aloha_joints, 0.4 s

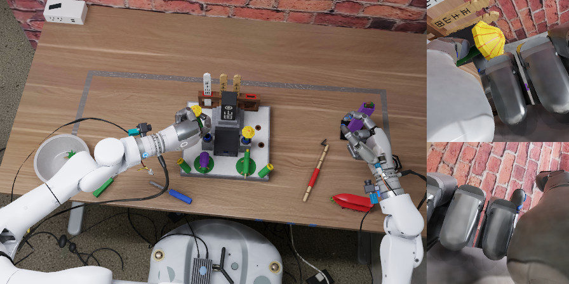R joints -78 -28 26 -115 39 -9 27, 505 -297 318, 37 90 24, -90 28 34, 21, tips -23 -148 238, -20 -175 237, -2 -142 143, 18 -144 136, 36 -150 126. L joints 39 73 37 -127 114 -7 15, 533 87 232, 95 -13 -30, -6 -97 24, 7, tips -40 155 226, -40 168 226, -14 143 136, 7 145 130, 26 151 122. Camera -9 -10 1352, 38 4 -92, 10 -100 0
[0.672, 1.279, 0.637, -2.215, 1.983, -0.122, 0.261, 0.07, -0.040, 0.155, 0.226, -0.040, 0.168, 0.226, -0.014, 0.143, 0.136, 0.007, 0.145, 0.130, 0.026, 0.151, 0.122, -1.369, -0.482, 0.455, -2.007, 0.677, -0.150, 0.468, 0.22, -0.023, -0.148, 0.238, -0.020, -0.175, 0.237, -0.002, -0.142, 0.143, 0.018, -0.144, 0.136, 0.036, -0.150, 0.126]

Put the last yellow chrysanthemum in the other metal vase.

[0.631, 1.214, 0.618, -2.289, 2.106, -0.304, 0.218, 0.00, -0.040, 0.155, 0.226, -0.040, 0.168, 0.226, -0.014, 0.143, 0.136, 0.007, 0.145, 0.130, 0.026, 0.152, 0.122, -1.369, -0.482, 0.455, -2.007, 0.677, -0.150, 0.468, 0.24, -0.023, -0.149, 0.237, -0.019, -0.174, 0.237, -0.002, -0.142, 0.143, 0.018, -0.144, 0.136, 0.036, -0.150, 0.126]
